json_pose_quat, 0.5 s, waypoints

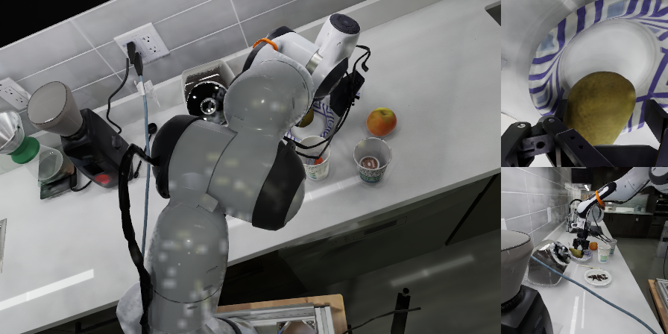R 596 -249 41, 6 38 -92, -83 53 16, 76. Camera -46 -298 925, 48 20 -85, -5 -97 -26
{"arm": {"position": [0.596, -0.249, 0.041], "rotation": [0.119, -0.459, 0.866, 0.158], "gripper": 0.076}}

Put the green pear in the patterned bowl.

{"arm": {"position": [0.594, -0.250, 0.046], "rotation": [0.114, -0.459, 0.867, 0.156]}}
